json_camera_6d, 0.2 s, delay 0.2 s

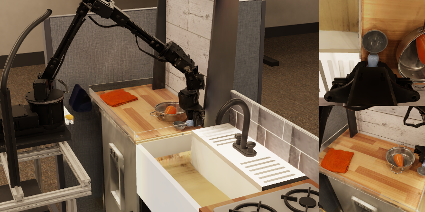R 97 38 1315, 12 86 50, -48 -39 78, 21. Camera 543, 1 -93 -37
{"arm": {"position": [0.097, 0.038, 1.315], "rotation": [-0.868, 0.333, -0.368, -0.482, -0.394, 0.782], "gripper": 0.021}}

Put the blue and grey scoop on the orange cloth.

{"arm": {"position": [0.096, 0.036, 1.319], "rotation": [-0.861, 0.338, -0.381, -0.496, -0.391, 0.775], "gripper": 0.006}}
